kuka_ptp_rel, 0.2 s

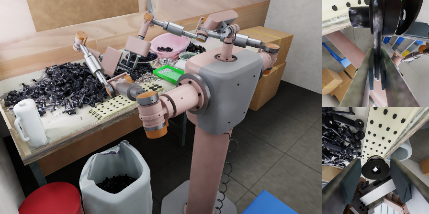R joints 4 108 40 -17 85 91 100, 558 105 204, -11 55 -83, -91 -39 -15, 38. L joints -159 -102 82 -51 -63 132 -48, 512 144 202, -53 -71 -47, 20 -64 74, 6. Camera -487 752 740, 63 -53 -56, -64 -77 0

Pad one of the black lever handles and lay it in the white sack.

R: PTP_REL {A1 -0.40, A2 0.12, A3 -0.11, A4 0.00, A5 -0.08, A6 -0.37, A7 -0.09}
R: GRIP(36.1)
L: PTP_REL {A1 0.10, A2 -0.03, A3 -0.01, A4 -0.39, A5 0.04, A6 0.13, A7 -0.28}
L: GRIP(0.0)
